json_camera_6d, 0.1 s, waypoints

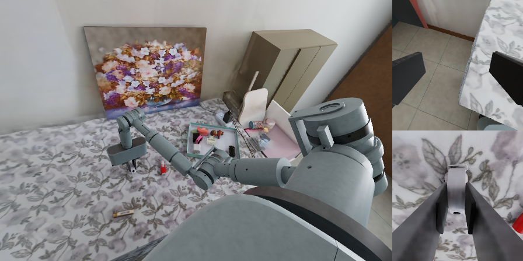R -310 177 899, -15 66 73, 84 -31 45, 19. L -715 464 462, -61 8 79, 68 -47 57, 88. Base. Head -48 52. Camera 862, 15 -66 -74
{"right": {"position": [-0.310, 0.177, 0.899], "rotation": [-0.521, -0.681, 0.514, 0.841, -0.307, 0.445], "gripper": 0.019}, "left": {"position": [-0.715, 0.464, 0.462], "rotation": [-0.420, -0.878, -0.231, 0.675, -0.472, 0.567], "gripper": 0.088}, "base": [0.000, 0.000, 0.000], "head": [-0.838, 0.906]}

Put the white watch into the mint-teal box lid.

{"right": {"position": [-0.310, 0.175, 0.897], "rotation": [-0.522, -0.682, 0.513, 0.841, -0.308, 0.446], "gripper": 0.018}, "left": {"position": [-0.715, 0.464, 0.462], "rotation": [-0.416, -0.880, -0.228, 0.680, -0.467, 0.565], "gripper": 0.088}, "base": [0.000, 0.000, 0.000], "head": [-0.836, 0.906]}
